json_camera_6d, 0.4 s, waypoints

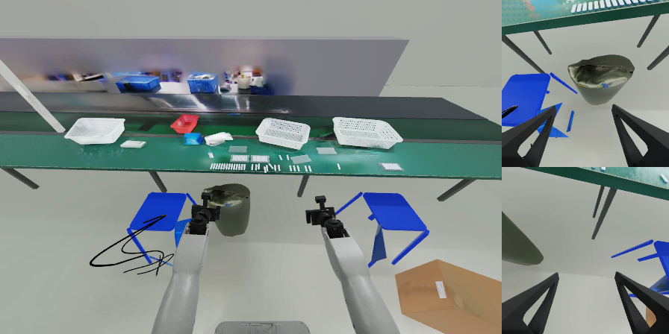R 343 231 835, 6 -9 99, 99 -13 -7, 89. L -222 212 834, -7 -12 99, 99 9 8, 89. Base. Camera 706, 0 -71 -70
{"right": {"position": [0.343, 0.231, 0.835], "rotation": [-0.135, -0.987, -0.086, 0.989, -0.128, -0.075], "gripper": 0.089}, "left": {"position": [-0.222, 0.212, 0.834], "rotation": [0.099, -0.989, -0.113, 0.993, 0.090, 0.082], "gripper": 0.089}, "base": [0.000, 0.000, 0.000]}

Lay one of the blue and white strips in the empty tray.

{"right": {"position": [0.343, 0.232, 0.826], "rotation": [-0.119, -0.992, 0.042, 0.990, -0.122, -0.069], "gripper": 0.033}, "left": {"position": [-0.220, 0.205, 0.824], "rotation": [0.099, -0.989, -0.107, 0.993, 0.090, 0.082], "gripper": 0.089}, "base": [0.000, 0.000, 0.000]}
